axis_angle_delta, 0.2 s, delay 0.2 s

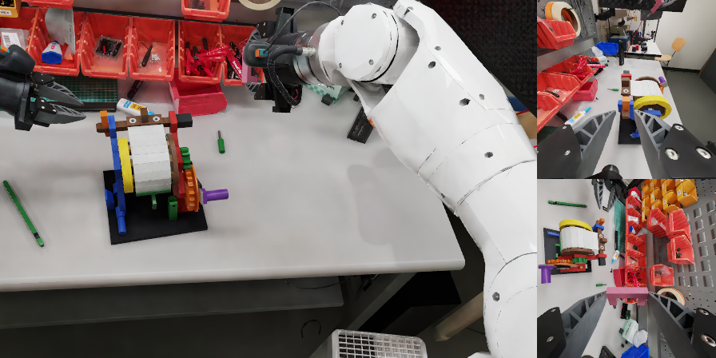R 569 -75 381, 60 44 -67, 71 10 70, 55. L 565 220 225, 23 -83 -50, -96 -28 3, 26. Camera -15 -8 858, 60 -15 -79, 0 -98 18

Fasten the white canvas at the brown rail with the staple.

right position: -0.7 3.3 1.0; rotation: 0.69 0.18 -0.70 17.1; gripper: 1.4
left position: 0.0 0.0 0.0; rotation: -0.68 -0.72 0.16 0.1; gripper: 2.5
